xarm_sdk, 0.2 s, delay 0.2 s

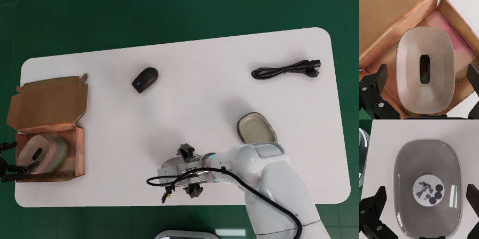R 400 -79 85, -10 44 -89, 97 22 0, 103. L 450 425 140, 36 -25 -90, -57 -82 0, 102. Camera 456 -200 894, 13 16 -98, 2 -99 -16
right.set_servo_cartesian([399.7, -79.4, 85.1, -179.9, -26.8, 102.9])
right.set_gripper_position(849)
left.set_servo_cartesian([450.1, 424.9, 140.0, -179.8, -26.2, -35.1])
left.set_gripper_position(844)

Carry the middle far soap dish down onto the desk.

right.set_servo_cartesian([399.0, -75.0, 65.6, -179.8, -27.1, 102.8])
right.set_gripper_position(850)
left.set_servo_cartesian([450.3, 424.9, 140.0, -179.8, -26.2, -35.1])
left.set_gripper_position(850)
